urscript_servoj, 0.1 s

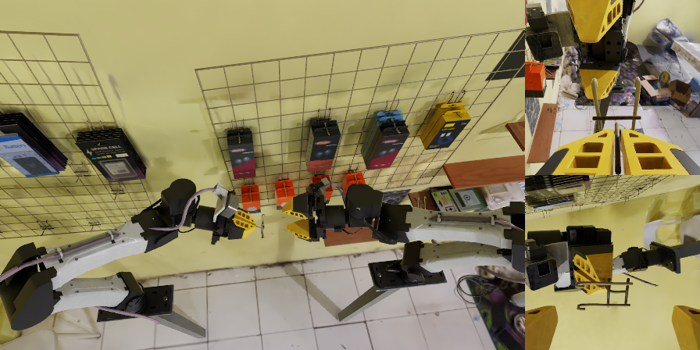R joints 64 61 30 20 -16 95, 112 -52 432, 15 98 -17, -17 -14 -97, 76. L joints -56 69 39 14 46 -1, 102 45 436, -20 -96 -20, -96 16 21, 3. Camera -192 29 1144, 52 -3 -85, -10 -99 -2
servoj([1.1238, 1.0562, 0.5263, 0.3510, -0.2860, 1.6616]) # right
rq_move(50) # right
servoj([-0.9708, 1.2001, 0.6753, 0.2390, 0.7956, -0.0167]) # left
rq_move(246) # left

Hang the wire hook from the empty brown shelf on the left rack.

servoj([0.9318, 0.8376, 0.4827, 0.0371, -0.4515, 1.3446]) # right
rq_move(48) # right
servoj([-0.8202, 1.0605, 0.6268, 0.1061, 0.9063, 0.0606]) # left
rq_move(255) # left
